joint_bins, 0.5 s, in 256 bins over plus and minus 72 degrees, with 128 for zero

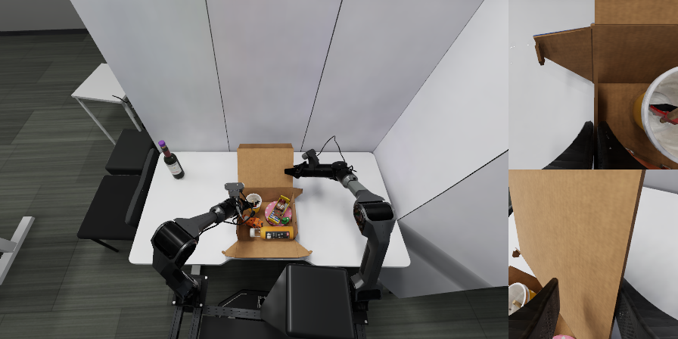R joints 8 122 -85 75 54 -74, 474 -85 169, 31 83 -47, 65 -55 -53, 39. L joints -36 97 -52 34 30 -64, 332 144 99, 44 1 -90, 3 -100 0, 3. Camera -83 47 1022, 55 3 -84, 3 -100 -1

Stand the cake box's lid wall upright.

129 114 148 132 126 103 101 128 128 128 128 127 128 0
